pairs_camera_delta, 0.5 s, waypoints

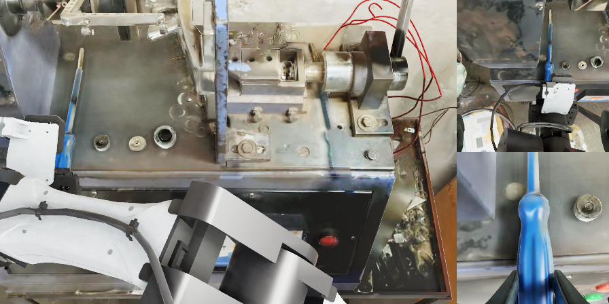R -225 34 720, 2 -28 96, 100 4 -1, 25. L -267 -77 464, -3 -2 100, 100 -1 3, 98. Camera 1019, 2 -43 -90

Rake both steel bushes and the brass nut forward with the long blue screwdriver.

R: position x=-3 y=-7 z=+11 rotation rx=+1.2 ry=+1.2 rz=+0.8 grip=-25
